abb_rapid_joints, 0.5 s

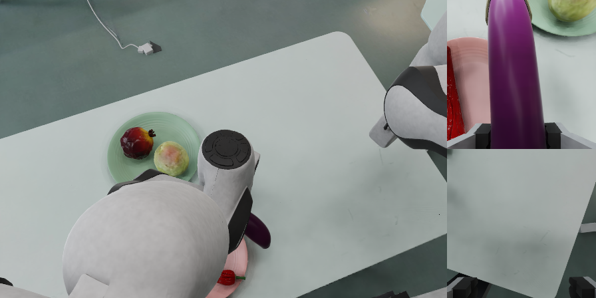R joints -5 -31 -19 -161 -13 130 12, 320 -381 270, 0 0 -100, 34 -94 0, 76. L joints -53 10 10 -149 -5 158 -39, 322 -41 111, -1 1 -100, 71 -71 -1, 39. Camera 90 50 921, 40 -15 -90, -35 -93 0
T_ROB_R: MoveAbsJ [-4.8,-31.4,-18.6,-160.6,-12.5,129.8,12.5], vmax, fine, tool0;
T_ROB_R: g_MoveTo 76.2;
T_ROB_L: MoveAbsJ [-52.7,10.2,9.8,-149.2,-4.5,158.2,-38.7], vmax, fine, tool0;
T_ROB_L: g_MoveTo 38.6;

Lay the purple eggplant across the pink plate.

T_ROB_R: g_MoveTo 78.0;
T_ROB_L: MoveAbsJ [-52.6,9.7,9.4,-158.9,-8.6,168.3,-43.4], vmax, fine, tool0;
T_ROB_L: g_MoveTo 31.7;
